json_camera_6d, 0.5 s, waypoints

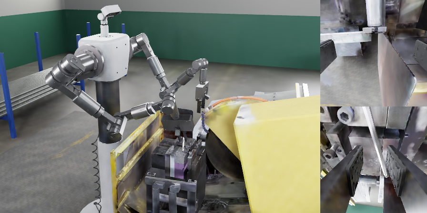R 129 184 1897, 26 72 64, -93 0 37, 27. L 277 15 2265, -2 94 33, -38 30 -88, 94. Camera 868, 0 -94 -34
{"right": {"position": [0.129, 0.184, 1.897], "rotation": [-0.264, 0.692, -0.672, -0.930, 0.004, 0.368], "gripper": 0.027}, "left": {"position": [0.277, 0.015, 2.265], "rotation": [0.926, 0.142, -0.350, -0.377, 0.297, -0.877], "gripper": 0.094}}

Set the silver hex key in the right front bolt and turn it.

{"right": {"position": [0.133, 0.210, 1.900], "rotation": [-0.266, 0.699, -0.664, -0.930, -0.006, 0.367], "gripper": 0.022}, "left": {"position": [0.277, 0.015, 2.264], "rotation": [0.926, 0.143, -0.350, -0.378, 0.297, -0.877], "gripper": 0.094}}
